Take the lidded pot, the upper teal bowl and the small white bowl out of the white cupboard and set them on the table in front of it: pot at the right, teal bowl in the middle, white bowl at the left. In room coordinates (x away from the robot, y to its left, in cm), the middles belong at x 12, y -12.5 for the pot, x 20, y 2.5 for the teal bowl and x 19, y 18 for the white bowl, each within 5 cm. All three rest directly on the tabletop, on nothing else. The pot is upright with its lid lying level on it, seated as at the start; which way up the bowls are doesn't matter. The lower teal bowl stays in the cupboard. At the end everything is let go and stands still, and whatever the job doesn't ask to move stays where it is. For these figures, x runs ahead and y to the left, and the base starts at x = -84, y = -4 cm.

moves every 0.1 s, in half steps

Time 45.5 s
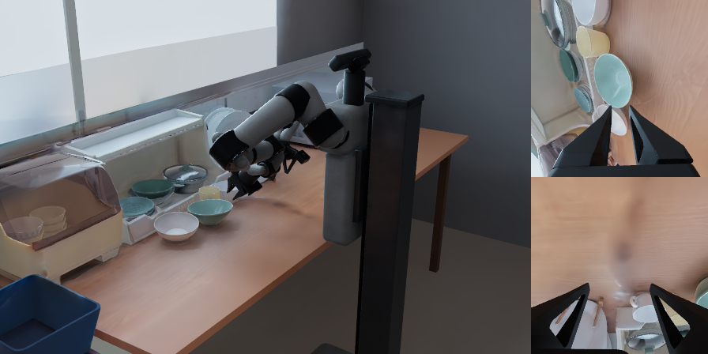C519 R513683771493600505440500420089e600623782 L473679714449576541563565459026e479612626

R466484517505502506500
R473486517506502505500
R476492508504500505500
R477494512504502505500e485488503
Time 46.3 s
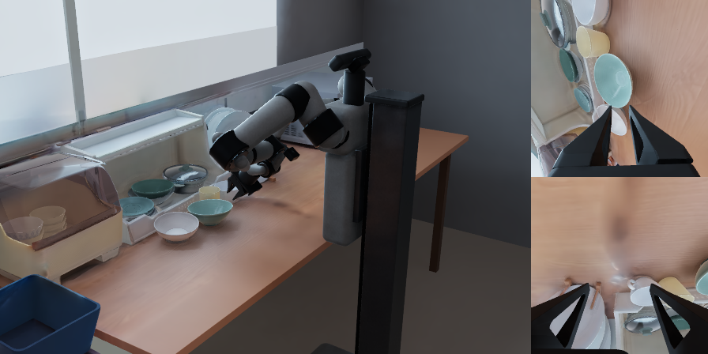C519 R502680775486598511439500420089e593621783 L473679714449576541563565459026e479612626

R469488512505502506500
R477490512504502505500e487488502
R475488516505502506500e487484502
R472488513505500506500
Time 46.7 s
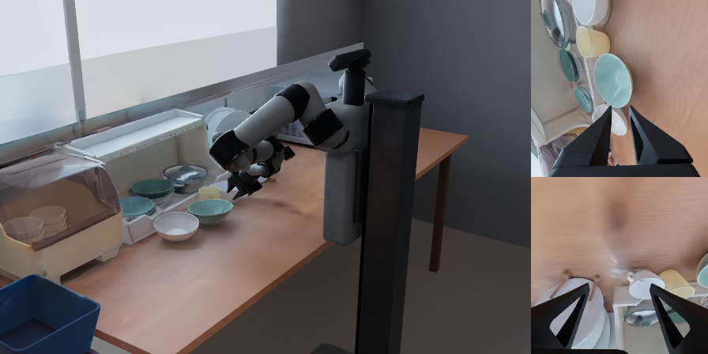C519 R497678778483597514439500421089e590620784 L473679714449576541563565459026e479612626

R471490514505502506500
R468490511505500506500
R469490512505502506500
R469486515505502506500
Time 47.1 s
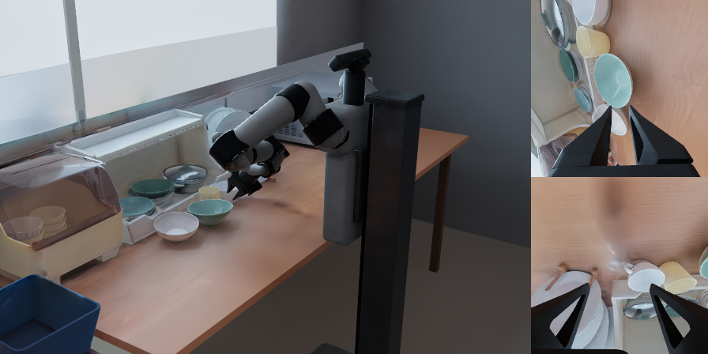C519 R492677779479596517438500421089e587621783 L473679714449576541563565459026e479612626

R469486515505502506500
R475490513504500505500e486490501
R475490510504500505500e484488502
R474488512504500505500
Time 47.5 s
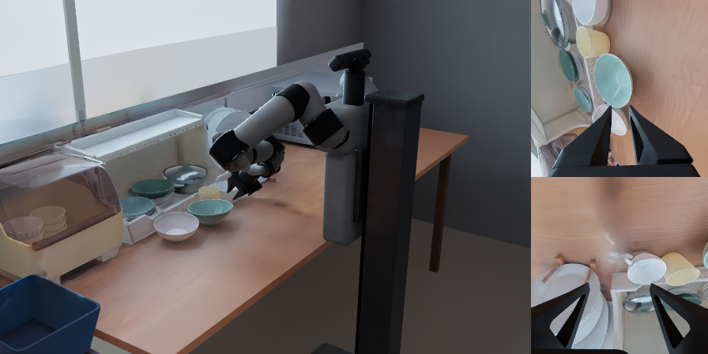C519 R488675782476595520438501422089e584621783 L473679714449576541563565459026e479612626

R468488511505502506500
R468490511505502506500
R470490509503500508500
R468486513503502508500
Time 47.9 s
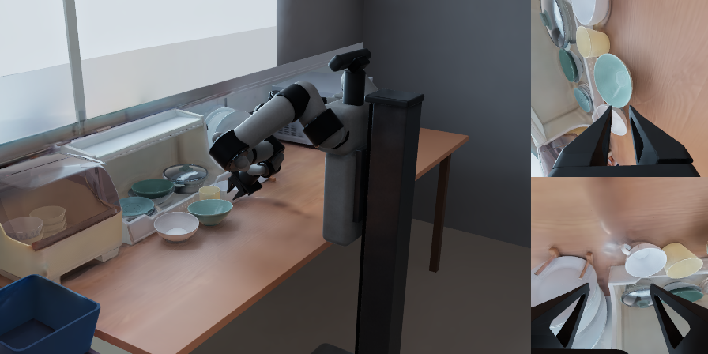C519 R482674784473594522437500422089e581622783 L473679714449576541563565459026e479612626

R468486513505502506500
R476490508
R476490508504500505500
R472490513505500506500
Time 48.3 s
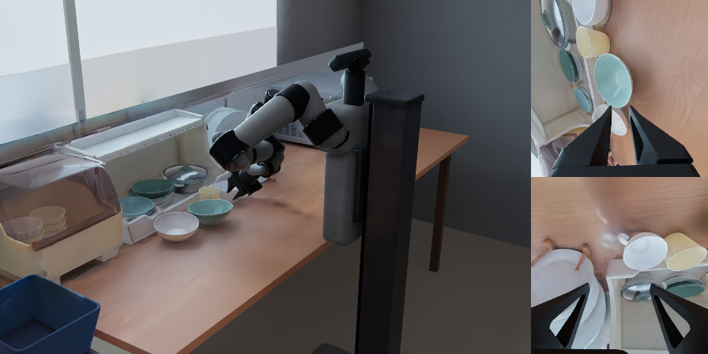C519 R478672786471592525436501423089e578623783 L473679714449576541563565459026e479612626

R467488512505500506500
R467488509503500508500
R466488507503500508500
R467490509505500506500
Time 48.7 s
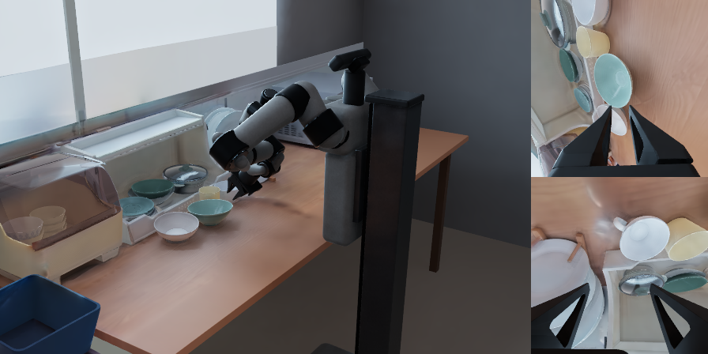C519 R472671788467590528436500423089e574625782 L473679714449576541563565459026e479612626

R467490509505500506500
R476490505
R476492505502500506487
R472494505504500505487
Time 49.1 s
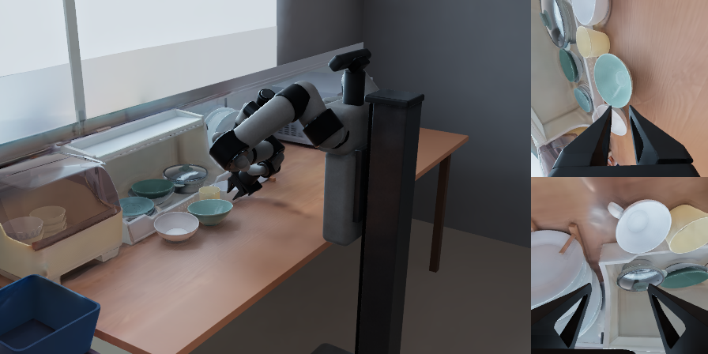C519 R467670789464588530436500423079e571626781 L473679714449576541563565459026e479612626

R466496505504500505494
R465494503505498506500
R464492501503498508500
R465494503503500508500
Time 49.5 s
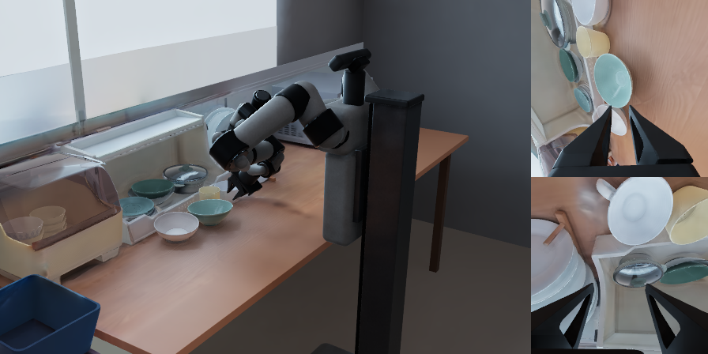C519 R461670790461586533436500423076e566627779 L473679714449576541563565459026e479612626

R466494505505500506500
R475494503
R474494502504500505489
R471494504504500505489
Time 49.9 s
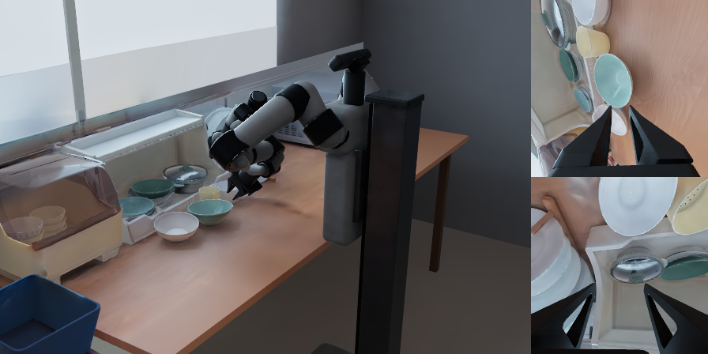C519 R457670791459584535436501423072e563628778 L473679714449576541563565459026e479612626

R466496500502498506494
R464494501503498508500
R467494502505500506500
R467496502505500506500
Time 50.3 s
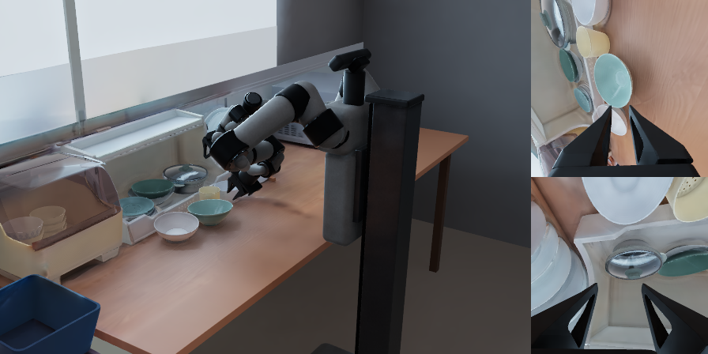C519 R450670792456582537436501423065e558629776 L473679714449576541563565459026e479612626

R465496503503500508500
R473496500
R474496502502500503491
R470496502504500505491
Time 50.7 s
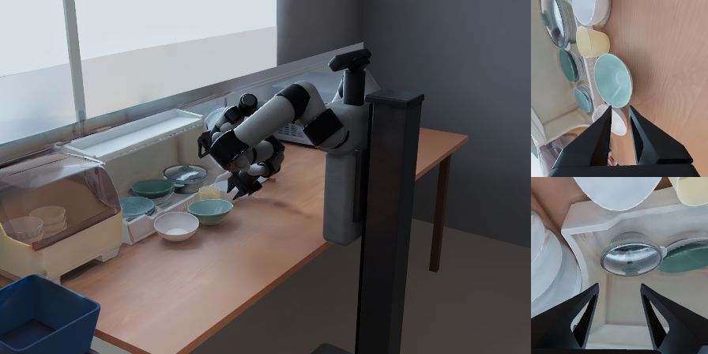C519 R446670792454580539436500423061e555629774 L473679714449576541563565459026e479612626

R467496502505500506494
R470498499502498506500
R473500500502498506500
R476498500
